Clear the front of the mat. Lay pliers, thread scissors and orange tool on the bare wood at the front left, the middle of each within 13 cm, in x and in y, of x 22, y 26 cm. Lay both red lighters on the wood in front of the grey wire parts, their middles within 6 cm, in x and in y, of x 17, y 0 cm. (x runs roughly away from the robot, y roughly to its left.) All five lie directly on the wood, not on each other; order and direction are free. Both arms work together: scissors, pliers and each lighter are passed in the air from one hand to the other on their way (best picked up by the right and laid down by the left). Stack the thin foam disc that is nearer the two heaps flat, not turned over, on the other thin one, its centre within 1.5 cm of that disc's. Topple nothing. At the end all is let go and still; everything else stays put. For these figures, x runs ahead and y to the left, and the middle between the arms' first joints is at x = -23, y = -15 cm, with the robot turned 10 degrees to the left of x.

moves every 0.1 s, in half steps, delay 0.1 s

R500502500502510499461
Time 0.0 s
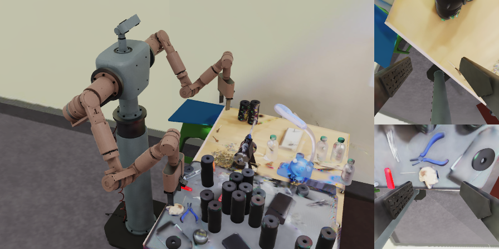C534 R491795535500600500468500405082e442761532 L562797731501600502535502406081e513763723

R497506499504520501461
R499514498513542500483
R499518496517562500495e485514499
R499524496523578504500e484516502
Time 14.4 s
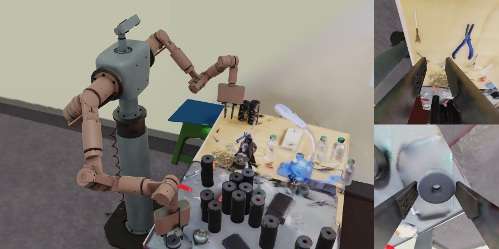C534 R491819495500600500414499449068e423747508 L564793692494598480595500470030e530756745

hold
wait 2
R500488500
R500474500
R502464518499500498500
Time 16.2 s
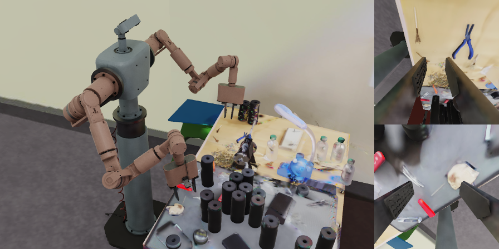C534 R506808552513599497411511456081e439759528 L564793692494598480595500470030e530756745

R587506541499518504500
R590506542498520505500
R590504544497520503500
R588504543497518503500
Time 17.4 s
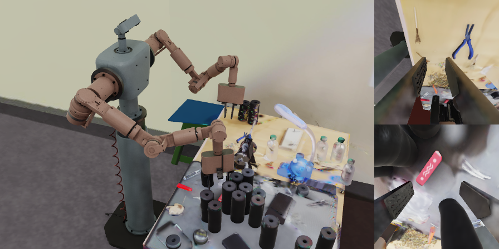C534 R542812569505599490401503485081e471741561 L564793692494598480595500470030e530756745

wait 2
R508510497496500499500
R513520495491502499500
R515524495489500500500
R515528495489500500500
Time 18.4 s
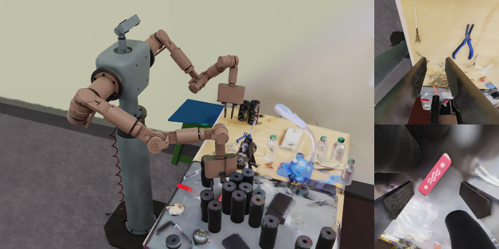C534 R546819567506598482401503486081e472739566 L564793692494598480595500470030e530756745

R496506499502498499500
R492502501504496501500
R481502500507494502500
R474504503510492503500
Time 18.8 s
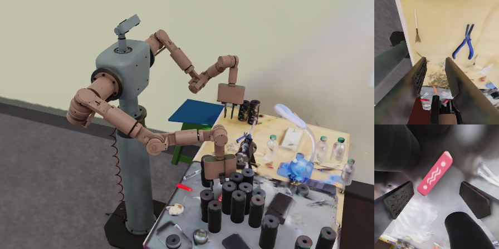C534 R546820567507599485401504483081e471741565 L564793692494598480595500470030e530756745

R468506501512490504491
R467504501514490503491
R475504501509494501483
R481504500506496500485
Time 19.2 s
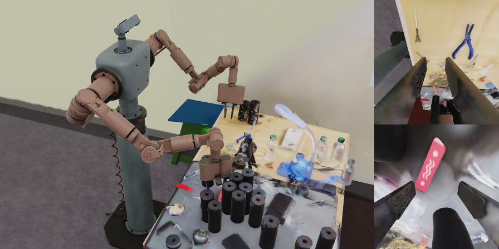C534 R540820568505600493403504477071e467746559 L564793692494598480595500470030e530756745

R489502500503498501480
R496502499501500502484
R500500500500500500493
hold
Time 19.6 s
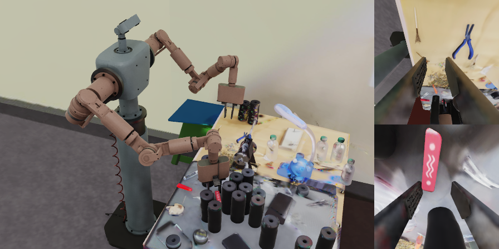C534 R537821568505600496403504475049e465748557 L564793692494598480595500470030e530756745

hold
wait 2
R505500496496500501500
R510500492492502501500
R516500492488504502500
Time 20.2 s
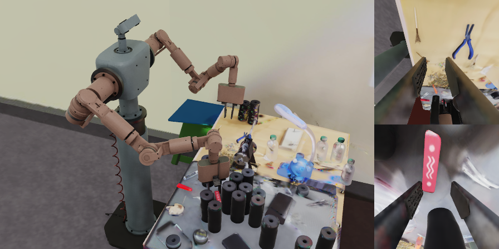C534 R537821568504600495403503476048e466748557 L564793692494598480595500470030e530756745

R518500491486506503500
R514498497492504501460
R506498500497500499460
R503498501500500500477
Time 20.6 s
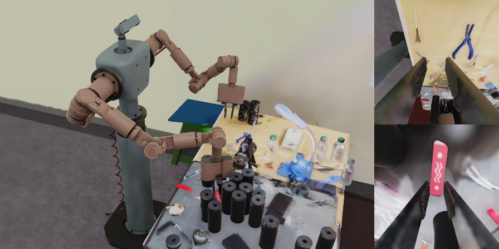C534 R541821567503599487402500478022e470743562 L564793692494598480595500470030e530756745

R500500500500500500482
R500500500500500500482
R500500500500500500482
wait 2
R500488500 L493496488500502500500
R500474500 L489492474498504501500
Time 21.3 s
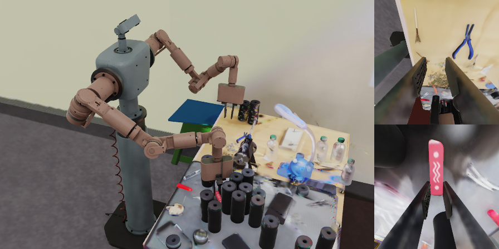C534 R541821567503599487402500478020e470743562 L564793692494598480595500470030e530756745

R494448500 L476480441497510503511
R487428500 L464470413497514503511
R475408496 L455460387494518502500
R464398496 L449458376494518502500
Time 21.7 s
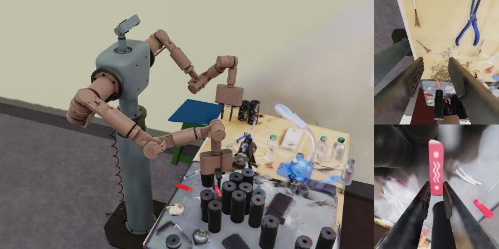C534 R539809567503599487402500478020e470741559 L558789679490597478593501464041e530752736

R455382493 L452460385494518502500
R450370492 L458464402494516502500
R452370496499498498490 L472474436496512501500
R455374499499494498490 L484484461498508501500
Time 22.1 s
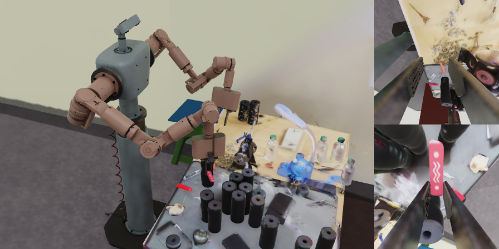C534 R529784566503599486402500478020e470736553 L549782658486596476588501453041e529745722

R469408520503476501490 L492492477498506501500e518476508
R483438540506460500490 L495494485498506501500e524478519
R501482568508438499490 L497494492498508501500
R514514591510418498490 L497494491498506501500
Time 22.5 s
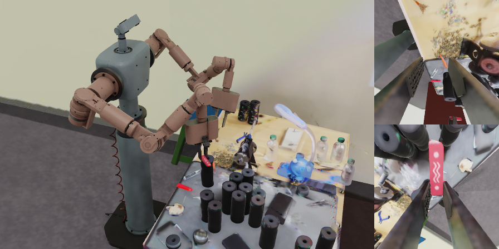C534 R523768572505599490410501456020e472730551 L547780653484596475586501448041e531741721

R518530602509412497490 L495492485498508501500
R521534605509410495490 L494492483496510501500e515476507
R521536605507410491490 L494492483496508501500e517476513
R521538605506410487490 L498492488498508501500
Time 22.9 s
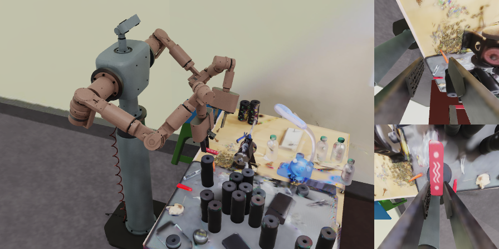C534 R527773593511599502458507410020e473731556 L545778649481595474582501443041e532738721

R520538608505410485490 L496492489498508501500
R520538608503412484490 L495494487496506501500
R521536605501414480490 L496496489496504501500
R520536608500412477490 L497496491498504501500e512480509
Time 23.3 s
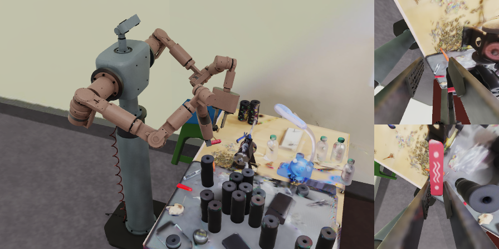C534 R532781615517597514526510404020e473734561 L545777648480594474580500439041e534735722

R517532594501424478490 L497496492498504501500e514478510
R514528580500436481490 L501496497
R510518552499460485490 L499498498500502500500
R503512533499478492490
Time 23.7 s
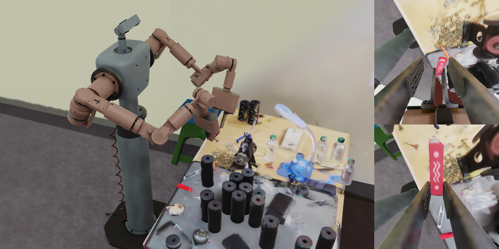C534 R535787633522595524572501431020e473736566 L544776646478594473578500438041e535733723

R501506515501490496490
Le506492504
Le506490504
hold
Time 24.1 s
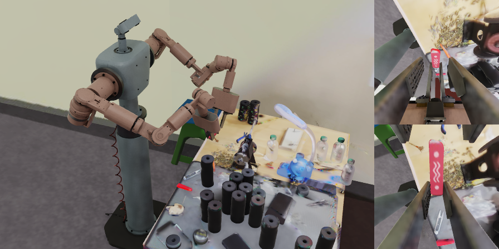C534 R536788636523594526577499436020e473737567 L544776645478594473577500437041e535732723

hold
hold
L496516495501500497500
L492532490502500495500
L490536491502500495500
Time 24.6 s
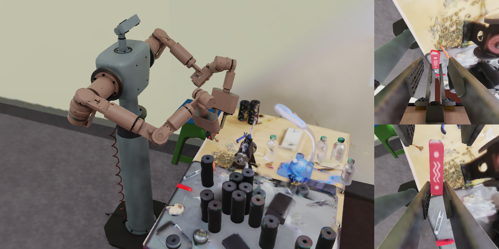C534 R536788636523594526577499436020e473737567 L544777645479594473578500437041e535732723

L490536491501498496500
L494528494
L494518496e505498509
L497508497500500500460e510488509
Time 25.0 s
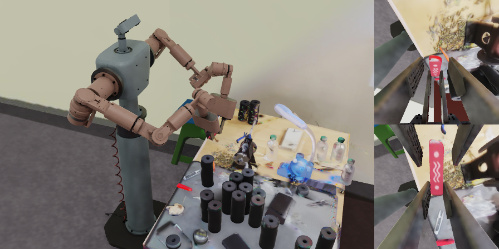C534 R536788636523594526577499436020e473737567 L542784643482595474578498438041e534737723

L501504502502502499460
L500500500500500500482
L500500500500500500482
L500500500500500500482
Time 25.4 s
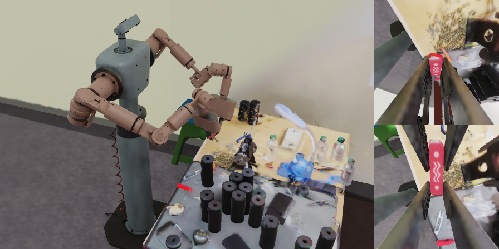C534 R536788636523594526577499436020e473737567 L542785643482595474578498437018e535736724

hold
R499496498500500500518
R499492496501500502518
R488474485499504503509 L498504501
R480460473499510503500 L496506501
R457486441498536507500 L487532505494498506490
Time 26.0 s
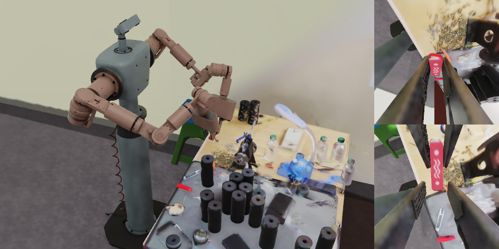C534 R534785634522594525575500434037e473737565 L542785643482595474578498437018e535737725

R438518412496560512500 L476556509489496510490e494556549
R428544401493566511500 L463582515484492514490e481582566
R426560395495572510500 L461598521483492517490
R423566394495574508506 L464584517486494516490
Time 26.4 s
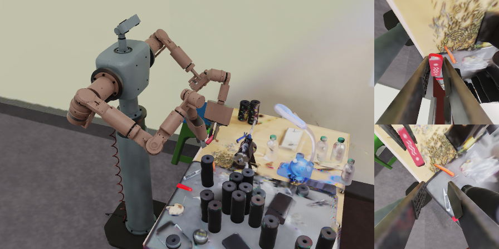C534 R522788617524596514539504408037e467743556 L536798644476590464580498440018e532748733

R421568393494576506506 L471564515490494512490
R424566396496574501500 L483544511495496508490
R424566396496574499500 L488532507496498506490
R435554415495560498500 L492520503e481522507
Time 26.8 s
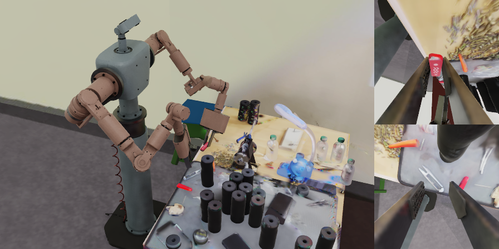C534 R506802595524597497482502402042e455755545 L531810647470586458582501443018e527760742

R448544432497546497500 L492516503e484520502
R468526458499526498500 L497510503499500503490
R488508472496508499500 L498504501
R497502491
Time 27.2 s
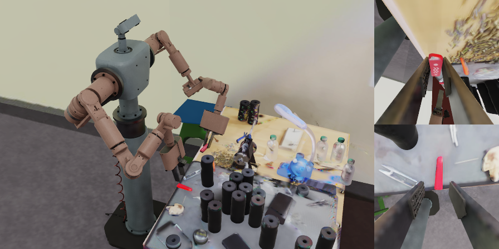C534 R497810582523597488454500411042e448756535 L530813648470585457582500443018e524762743

hold
hold
hold
R500516500 L500516500
R497534499 L500534500
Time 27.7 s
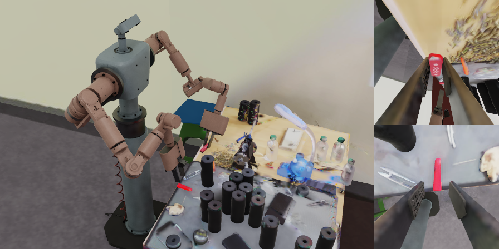C534 R497810582523596487453500412042e447755534 L530813648469585457582501443018e524763743

R495544498500502500500 L498542501
R497548497e485504488 L498544501
R499538496e493494486 L498532501
R504526494 L498518501
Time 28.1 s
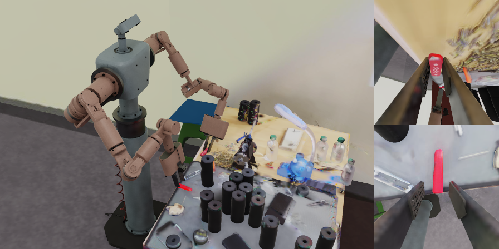C534 R496818582523596488452500412042e445757533 L531820648469584456582501443018e522765743

R505516496 L500508500500498500514
R501512497 L500502500500500500511
R501508497500500500460
R500502500500500500460e509482490
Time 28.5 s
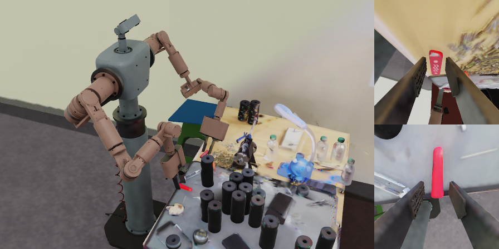C534 R497822581523596487452500412031e444757532 L531823648470585456583501444031e521766744

R500500500500500500481e509482490
R501500497500500500481
R502500499500500500481
hold
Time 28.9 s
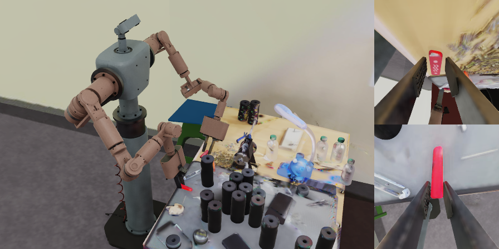C534 R497822581523596487452500412020e445755531 L531823648470585456583501444030e522766744

hold
hold
R498488501 L501488502
R498474501 L503474503
R505462519501490502490 L514446503503500497509
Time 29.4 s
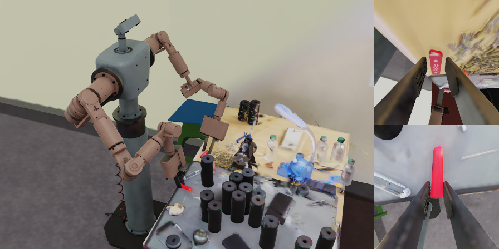C534 R497822581523596488452500412020e445755531 L531822648470585456583501444030e522766744

R511454536501480502490 L523422500506502494509
R526462571503460503490e551462522 L526426495505506492500
R537474597503444503490e555462535 L525442493506506494500
R549472616504432501490 L525448493508504493500e518460462
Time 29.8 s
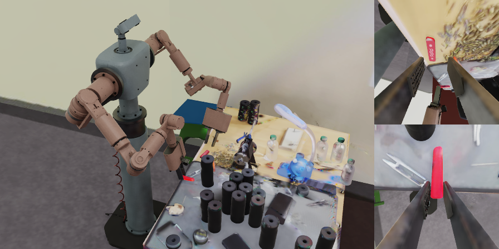C534 R499814589523597492467499406020e452750533 L534809648472587459582500442038e527759741

R554470627506424500490 L524450491508504493500e516458462
R571466621505424496490 L522448490508504493500
R584462608504428494490 L526444490510504492500
R594458596505428492490 L524450491508504493500
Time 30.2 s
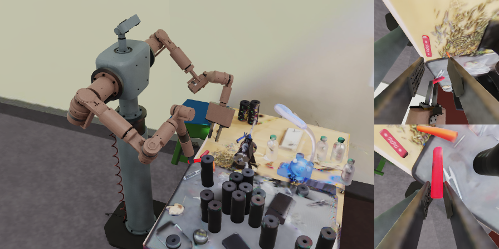C534 R512808615523597509530502404020e464742546 L540798647475591467580500440038e532748733

R603458586507430489490e538468563 L521454493506504494500
R590462572507444489490e530476559 L515466495505504496500
R571468561505458490490 L513472495503502497500
R543480537504474492490 L508484497
